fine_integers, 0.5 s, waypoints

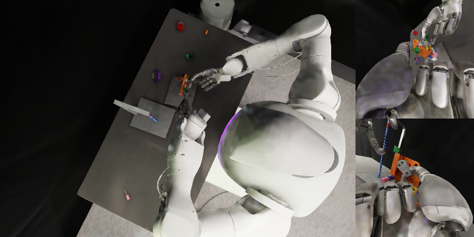R 405 -163 167, 60 71 38, 2 -49 87, 18, tips -50 -74 197, -47 -98 197, -29 -70 100, -9 -76 95, 8 -85 85. L 385 -76 230, 15 -94 -32, -6 31 -95, 58, tips -53 63 197, -51 132 197, -23 78 97, -4 79 90, 17 85 83. Camera 347 107 1089, 4 -9 -100, -90 -44 0
40515,-16282,16733,7955,13845,23530,1784,-4975,-7365,19728,-4719,-9810,19654,-2919,-7031,10011,-911,-7560,9519,846,-8502,8482,38457,-7584,23008,-2115,24743,-17801,5818,-5305,6342,19737,-5102,13178,19727,-2344,7767,9716,-366,7865,9046,1653,8525,8317

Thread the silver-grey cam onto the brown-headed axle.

40961,-16272,16706,7863,13763,23433,0,-4976,-7361,19730,-4724,-9822,19660,-2919,-7031,10011,-911,-7560,9520,843,-8506,8478,38453,-7587,23009,-2123,24759,-17804,6016,-5296,6372,19735,-5082,13130,19723,-2348,7772,9709,-366,7865,9046,1652,8526,8316
